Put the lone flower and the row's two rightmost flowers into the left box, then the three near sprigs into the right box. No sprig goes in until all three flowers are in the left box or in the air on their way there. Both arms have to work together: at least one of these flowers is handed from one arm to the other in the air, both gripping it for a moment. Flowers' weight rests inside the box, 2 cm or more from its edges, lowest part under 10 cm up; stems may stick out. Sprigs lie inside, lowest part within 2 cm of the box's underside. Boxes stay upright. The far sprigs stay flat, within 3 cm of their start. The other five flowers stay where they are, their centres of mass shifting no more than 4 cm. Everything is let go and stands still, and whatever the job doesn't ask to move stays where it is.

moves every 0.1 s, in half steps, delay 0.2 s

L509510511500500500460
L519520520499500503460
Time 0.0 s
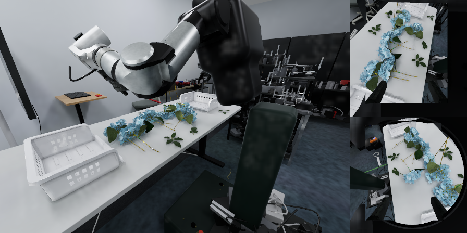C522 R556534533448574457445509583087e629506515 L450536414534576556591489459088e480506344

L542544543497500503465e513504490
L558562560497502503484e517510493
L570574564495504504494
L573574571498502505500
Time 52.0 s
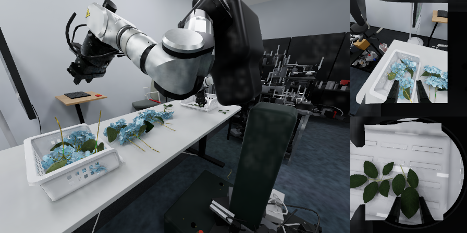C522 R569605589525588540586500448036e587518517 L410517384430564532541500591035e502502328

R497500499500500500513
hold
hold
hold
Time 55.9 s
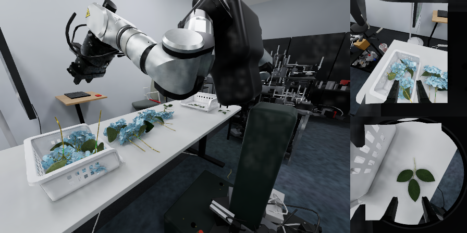C522 R615600556506594534598501482050e646509490 L410517384430564532541500591035e502502328

R506538508500486500500
R504532505
R498522501
R498514501
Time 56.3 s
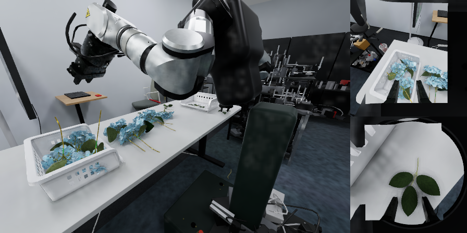C522 R618609558501594534600500498050e644509493 L410517384430564532541500591035e502502328

R498506501500498500460
R498502501500498500460
R498500501500500500463
R498500501501500502473
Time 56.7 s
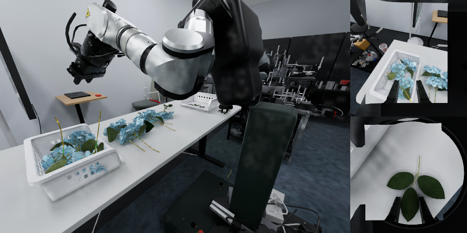C522 R617611558501594534600500498037e643511493 L410517384430564532541500591035e502502328

R498500501501500502473
R500500500498500501473
hold
Re498506494
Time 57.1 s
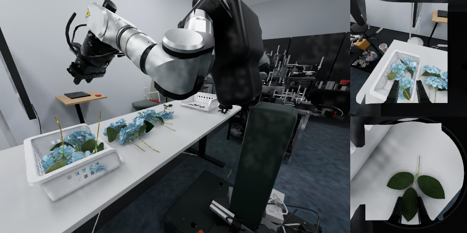C522 R617611558500594534600500499027e643511493 L410517384430564532541500591035e502502328

R502492499e503502492
R501482502
R497454503
R495432504
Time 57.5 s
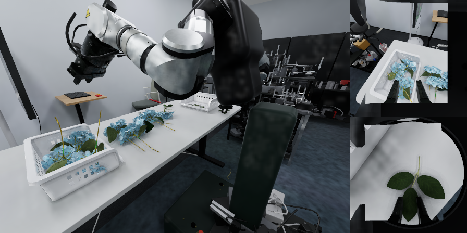C522 R617611558500594533600500499027e643511493 L410517384430564532541500591035e502502328

R484406504
R479388502
R474380504
R476382504e524454501
